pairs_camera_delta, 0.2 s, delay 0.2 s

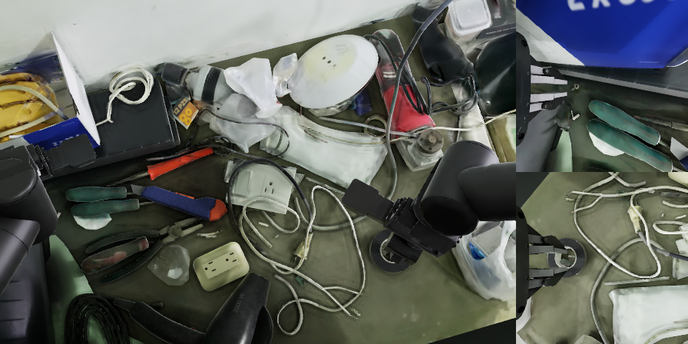R 250 131 1152, 0 27 96, 51 -83 23, 25. L -422 39 1189, -21 23 95, 43 89 -12, 15. Camera 1199, 0 -26 -96

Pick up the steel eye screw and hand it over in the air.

R: position x=+0 y=+0 z=+0 grip=+1 | L: position x=-2 y=+5 z=+15 rotation rx=+0.1 ry=+0.1 rz=-0.1 grip=-1
